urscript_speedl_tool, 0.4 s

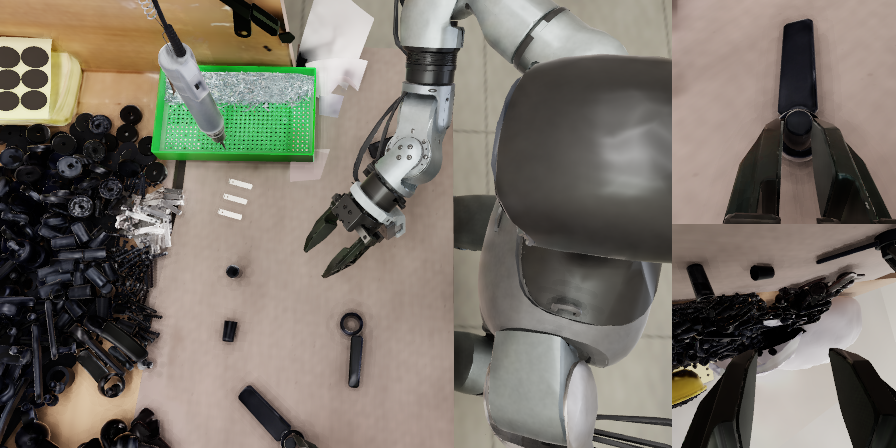R -19 647 116, -65 47 -60, 54 -29 -79, 38. L -53 725 -120, -56 66 50, 69 4 72, 15. Camera 756, 0 97 24, 100 0 0

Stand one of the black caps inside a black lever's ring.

speedl(in_tool([0.000, 0.000, 0.000, 0.00, 0.00, 0.00]), a=5) # right
rq_move(132) # right
speedl(in_tool([0.004, -0.006, -0.003, 0.00, 0.01, 0.01]), a=5) # left
rq_move(132) # left
